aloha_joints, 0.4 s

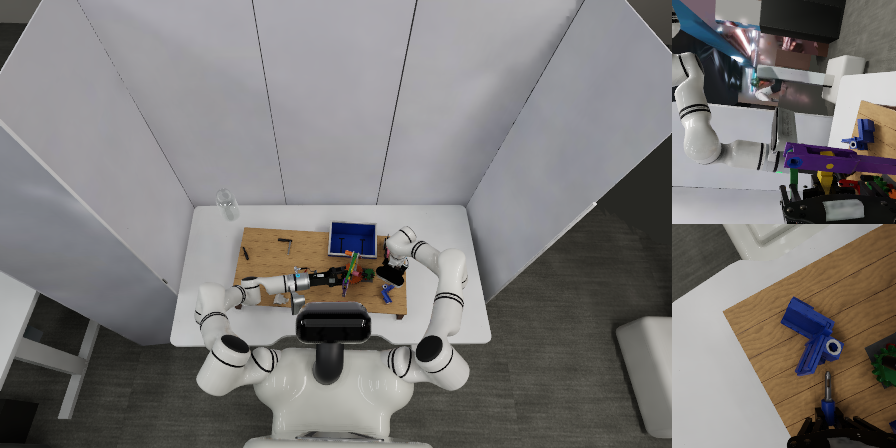R joints 63 86 -155 -53 -95 -59 68, 413 -235 111, 10 -6 -99, 49 87 0, 13. L joints -43 -98 162 47 160 -58 230, 337 -55 251, 17 -98 -10, -16 7 -98, 12. Camera -162 13 1510, 48 -2 -87, -1 -100 2
[-0.750, -1.715, 2.835, 0.823, 2.798, -1.011, 4.016, 0.19, 1.097, 1.504, -2.713, -0.917, -1.666, -1.032, 1.186, 0.22]

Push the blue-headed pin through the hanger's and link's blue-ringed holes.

[-0.750, -1.715, 2.835, 0.822, 2.797, -1.012, 4.015, 0.00, 1.156, 1.359, -2.700, -1.211, -1.674, -1.132, 1.608, 0.00]
